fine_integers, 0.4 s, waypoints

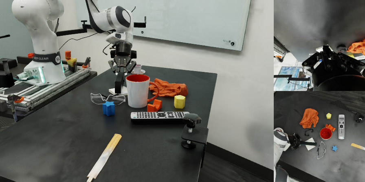R 365 41 43, 16 -60 -78, 97 26 0, 19. Camera 756 -859 387, -30 87 -38, 94 33 0
36545,4106,4289,15523,20278,-5443,1915

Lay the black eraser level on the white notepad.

36693,4537,3833,15648,20352,-5340,25
